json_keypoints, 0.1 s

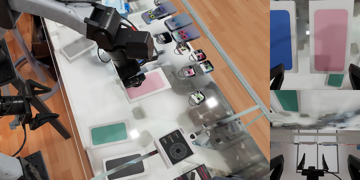R 124 -30 201, 83 -7 -56, 8 100 -1, 98. L 402 -61 234, 29 1 -96, -8 -100 -3, 97. Camera 227 -425 874, 21 41 -89, 89 -46 0
{"right": {"points": [24.8, -21.7, 268.4, 119.4, -89.1, 202.1, 128.4, 28.4, 200.4]}, "left": {"points": [366.9, -62.1, 348.2, 397.5, -119.4, 231.5, 406.8, -2.4, 235.5]}}

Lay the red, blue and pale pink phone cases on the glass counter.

{"right": {"points": [24.7, -21.8, 268.1, 119.2, -89.3, 201.7, 128.4, 28.6, 200.3]}, "left": {"points": [357.2, -63.3, 374.0, 392.8, -124.8, 260.6, 402.0, -6.9, 261.3]}}
